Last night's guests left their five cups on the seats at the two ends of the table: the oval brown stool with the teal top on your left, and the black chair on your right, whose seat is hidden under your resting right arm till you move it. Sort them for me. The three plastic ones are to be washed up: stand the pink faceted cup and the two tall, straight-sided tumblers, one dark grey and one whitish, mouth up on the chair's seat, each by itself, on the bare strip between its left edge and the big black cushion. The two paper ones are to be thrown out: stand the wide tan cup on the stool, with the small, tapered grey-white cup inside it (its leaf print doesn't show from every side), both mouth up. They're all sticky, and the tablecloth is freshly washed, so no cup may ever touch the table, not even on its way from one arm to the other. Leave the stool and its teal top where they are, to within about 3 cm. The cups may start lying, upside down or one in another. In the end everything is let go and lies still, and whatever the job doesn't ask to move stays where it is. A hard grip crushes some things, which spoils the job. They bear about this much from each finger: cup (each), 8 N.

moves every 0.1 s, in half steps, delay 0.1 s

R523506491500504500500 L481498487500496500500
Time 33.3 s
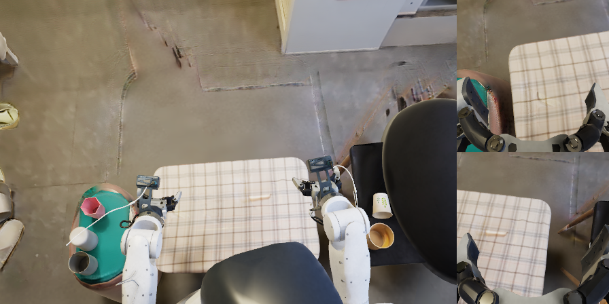C566 R560778358483558580598499521127e580772235 L441796351506556583600499494126e439762219

R547512485502506500500 L464498472500494500500
R565518479502508500500 L450498463500492500500
R572520477500510498500 L444498459501490502500
R574518475500512498500 L443498457501490502500
R572518475500510498500 L443498455500490500500
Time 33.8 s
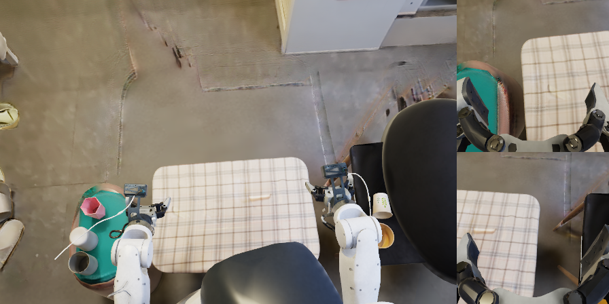C566 R575782354489556582599499514127e582771228 L429796342499555584600499501126e438760212

R572520475500510498500 L443498457500490500500
R574520475500510500500 L443498457500492502500
R547514485500508500500 L466498473
R547514485500508498500 L466498473501494502500
R559516480500508500500 L455496466502492500500
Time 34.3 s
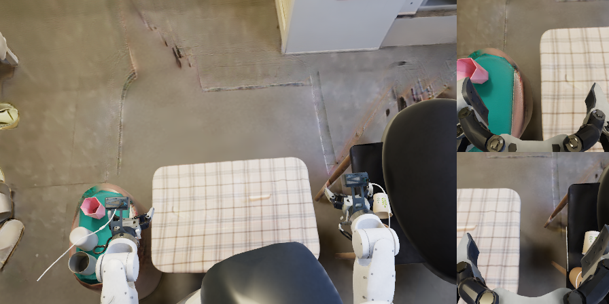C566 R589785350495555583600499507127e584769221 L418795334493554584600500508126e437757204

R573524473498510500500 L443500457500490500500
R548516483500508500500 L466498473
R545516484500508500500 L466498473500494502500
R558516481500508500500 L455496466500492500500
R572522475500510500500 L443496457500490500500
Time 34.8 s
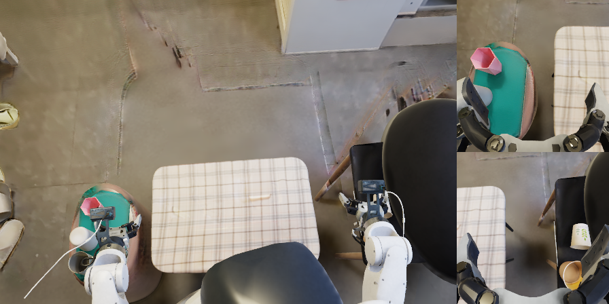C566 R603789345500555584600499500127e585767217 L406795326487554583599499516126e437754199

R548514483500506500500 L464498472
R548516483500506500500 L466498473500496502500
R559516480500508498500 L455496466502494500500
R568520476500510498500 L446498460500492502500
R545512484500506500500 L464500470500494502500
